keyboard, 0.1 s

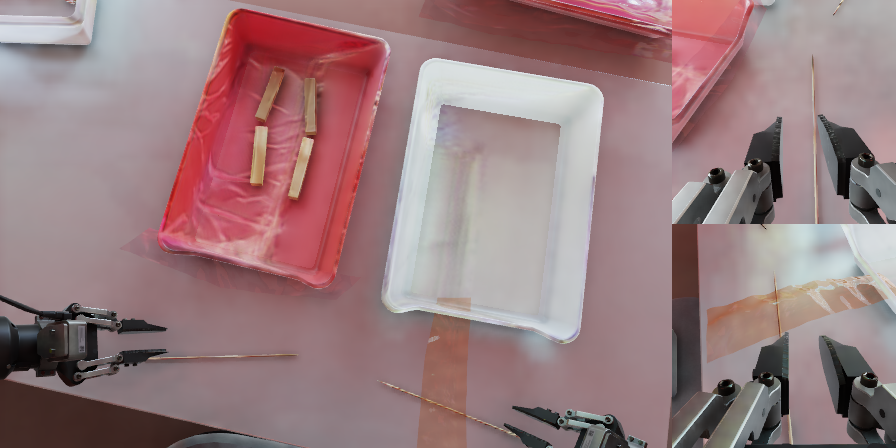R 216 928 9, -73 56 38, 46 -1 89, 23. L -217 927 102, 82 56 10, 12 0 -99, 22. Camera 1004, 0 97 26, 100 0 0

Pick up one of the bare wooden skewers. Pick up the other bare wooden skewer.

R> a1 f6 q1 x1 L> d1 f5 s2 e1 x1
